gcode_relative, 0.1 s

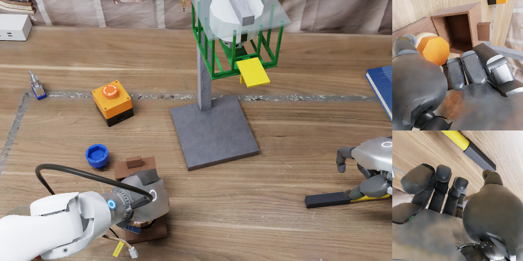R 489 -261 95, 8 17 -98, -99 -11 -10, 40, tips -52 -134 240, -50 -185 240, -11 -127 172, 11 -127 167, 23 -134 139. L 420 156 59, 44 46 -77, 71 -70 0, 53, tips -79 134 221, -79 202 222, -32 148 127, -13 150 125, 2 166 111. Camera -5 -6 892, 60 6 -80, 7 -100 -2

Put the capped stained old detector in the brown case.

T1 G91 G1 X0.0 Y0.0 Z0.0 A0.0 B0.0 C0.0 S42.0
T2 G91 G1 X0.4 Y-1.9 Z-2.7 A0.6 B0.2 C0.0 S34.4
